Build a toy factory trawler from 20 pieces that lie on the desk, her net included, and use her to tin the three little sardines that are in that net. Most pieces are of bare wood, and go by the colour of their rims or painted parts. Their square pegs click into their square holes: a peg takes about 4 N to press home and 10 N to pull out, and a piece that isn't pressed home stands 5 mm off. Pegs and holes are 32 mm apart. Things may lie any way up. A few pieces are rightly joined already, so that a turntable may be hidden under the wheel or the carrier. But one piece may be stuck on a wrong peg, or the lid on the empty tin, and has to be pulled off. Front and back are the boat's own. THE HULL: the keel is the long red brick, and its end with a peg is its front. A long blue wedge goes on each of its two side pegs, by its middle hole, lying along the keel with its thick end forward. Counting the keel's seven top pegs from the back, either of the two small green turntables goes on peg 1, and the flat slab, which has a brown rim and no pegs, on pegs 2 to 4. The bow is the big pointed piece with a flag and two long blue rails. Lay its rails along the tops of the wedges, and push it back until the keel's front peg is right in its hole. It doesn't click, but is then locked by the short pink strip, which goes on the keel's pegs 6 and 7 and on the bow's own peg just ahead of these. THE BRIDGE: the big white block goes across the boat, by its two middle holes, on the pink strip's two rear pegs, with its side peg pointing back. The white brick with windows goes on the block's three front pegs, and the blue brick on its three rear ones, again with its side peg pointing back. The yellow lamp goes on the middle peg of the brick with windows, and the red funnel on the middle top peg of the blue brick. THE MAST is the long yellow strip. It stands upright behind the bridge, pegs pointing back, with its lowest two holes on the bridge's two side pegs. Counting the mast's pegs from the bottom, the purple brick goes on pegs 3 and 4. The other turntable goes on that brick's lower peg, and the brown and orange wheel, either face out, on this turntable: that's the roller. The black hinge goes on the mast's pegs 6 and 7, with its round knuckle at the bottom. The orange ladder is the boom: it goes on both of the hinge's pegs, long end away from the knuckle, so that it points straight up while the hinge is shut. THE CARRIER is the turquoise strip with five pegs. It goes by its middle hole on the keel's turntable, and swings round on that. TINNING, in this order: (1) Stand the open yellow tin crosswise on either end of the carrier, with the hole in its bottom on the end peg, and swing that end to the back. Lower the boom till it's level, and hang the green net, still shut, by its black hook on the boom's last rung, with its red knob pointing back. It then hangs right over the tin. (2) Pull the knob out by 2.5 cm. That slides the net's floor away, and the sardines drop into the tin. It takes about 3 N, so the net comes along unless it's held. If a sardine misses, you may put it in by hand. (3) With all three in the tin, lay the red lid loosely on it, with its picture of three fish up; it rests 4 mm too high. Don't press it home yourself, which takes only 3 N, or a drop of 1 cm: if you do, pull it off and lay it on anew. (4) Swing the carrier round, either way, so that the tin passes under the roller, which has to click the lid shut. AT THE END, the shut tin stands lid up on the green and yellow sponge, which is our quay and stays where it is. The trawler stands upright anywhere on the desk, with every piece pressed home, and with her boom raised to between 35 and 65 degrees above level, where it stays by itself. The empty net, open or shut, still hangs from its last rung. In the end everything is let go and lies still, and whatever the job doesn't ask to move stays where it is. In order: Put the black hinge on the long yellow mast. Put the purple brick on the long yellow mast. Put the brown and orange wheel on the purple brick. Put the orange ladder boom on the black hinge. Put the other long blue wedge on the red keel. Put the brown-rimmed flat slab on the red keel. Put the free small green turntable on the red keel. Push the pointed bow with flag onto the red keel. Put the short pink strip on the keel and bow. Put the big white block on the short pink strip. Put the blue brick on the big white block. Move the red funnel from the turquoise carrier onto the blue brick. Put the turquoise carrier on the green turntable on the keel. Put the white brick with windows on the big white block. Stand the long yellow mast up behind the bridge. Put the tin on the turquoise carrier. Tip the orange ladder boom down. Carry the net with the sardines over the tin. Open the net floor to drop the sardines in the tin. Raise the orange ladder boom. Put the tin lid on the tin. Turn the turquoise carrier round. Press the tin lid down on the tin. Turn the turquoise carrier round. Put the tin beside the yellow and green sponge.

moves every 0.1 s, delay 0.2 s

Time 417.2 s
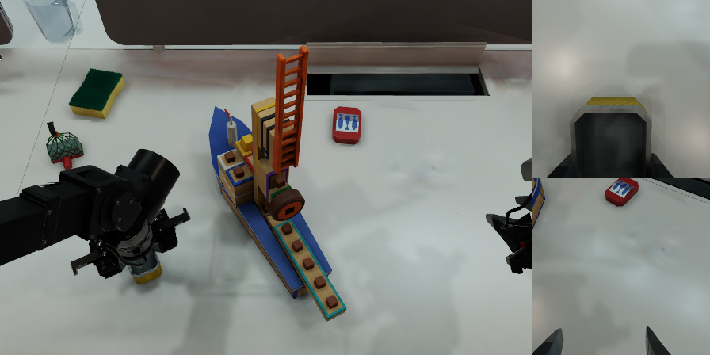C556 R575633329461564566586500551050 L449673334486596524589501546045

hold
L500494499
L499486499
L501472494500504500490
L504461490501507499490
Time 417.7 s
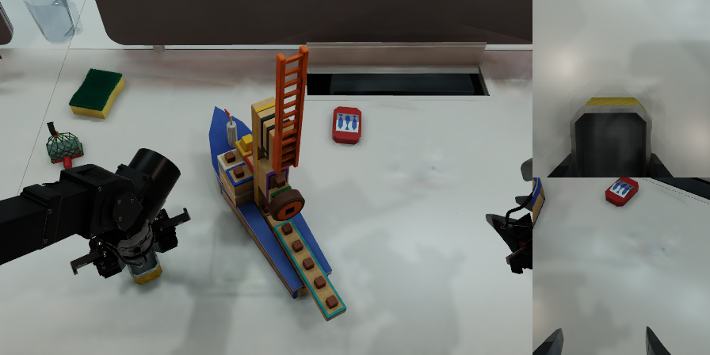C556 R575633329461564566586500551050 L449673333486596523589502546045

L512457483501514499490
L518459478500519500490
L523465478499521500490
L524469480499521500490
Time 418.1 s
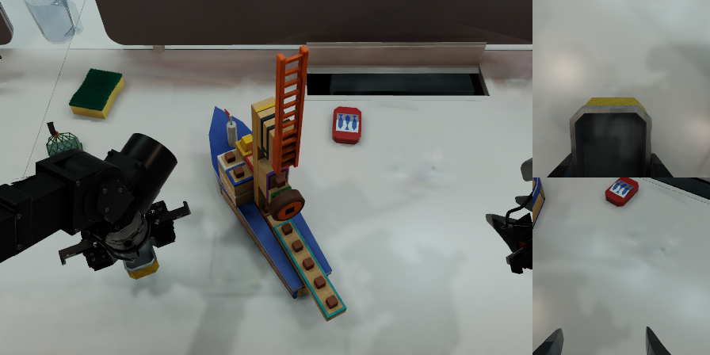C556 R575633329461564566586500551050 L453658328490596527594501533045

L526474482499522500490
L528476483499522500490
L529480485499522500490
L530482486500521500490
